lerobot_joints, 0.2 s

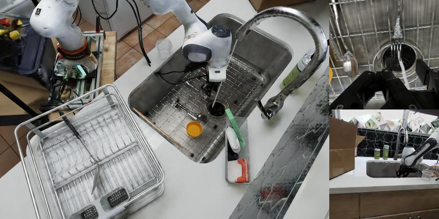R joints -18 37 -2 -105 -7 149 39, 633 -234 111, 8 -11 -99, 80 60 0, 42. Camera 367 -756 976, 3 46 -89, 100 -8 0
{"j1.pos": -17.8, "j2.pos": 37.3, "j3.pos": -1.6, "j4.pos": -105.1, "j5.pos": -6.9, "j6.pos": 149.4, "j7.pos": 39.2, "grip.pos": 48}

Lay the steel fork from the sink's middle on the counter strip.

{"j1.pos": -18.0, "j2.pos": 37.5, "j3.pos": -1.6, "j4.pos": -104.8, "j5.pos": -7.1, "j6.pos": 149.6, "j7.pos": 38.8, "grip.pos": 48}
